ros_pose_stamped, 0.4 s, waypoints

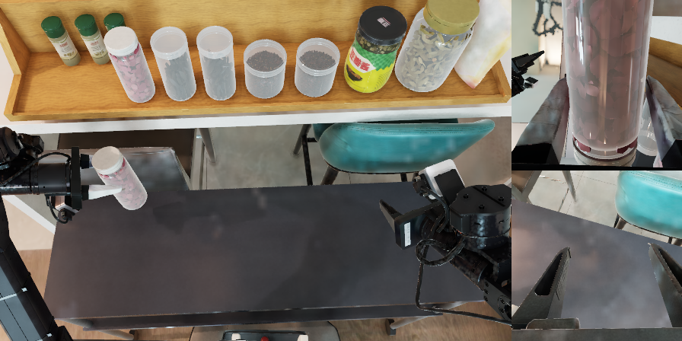R 278 -215 135, 75 32 -58, 39 -92 -1, 69. L 362 298 31, 20 -92 -32, 95 26 -15, 57. Camera 6 15 776, 45 1 -89, 2 -100 -1
right_pose: {position: {x: 0.2778, y: -0.2148, z: 0.1354}, orientation: {x: -0.872, y: -0.174, z: -0.447, w: 0.092}}
right_gripper: {position: 0.0685}
left_pose: {position: {x: 0.3619, y: 0.2975, z: 0.0313}, orientation: {x: 0.460, y: 0.671, z: -0.399, w: 0.423}}
left_gripper: {position: 0.0572}

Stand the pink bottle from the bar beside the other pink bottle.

right_pose: {position: {x: 0.2779, y: -0.2147, z: 0.1353}, orientation: {x: -0.873, y: -0.174, z: -0.447, w: 0.092}}
right_gripper: {position: 0.0692}
left_pose: {position: {x: 0.4237, y: 0.3409, z: 0.1909}, orientation: {x: 0.336, y: 0.698, z: -0.402, w: 0.489}}
left_gripper: {position: 0.0163}
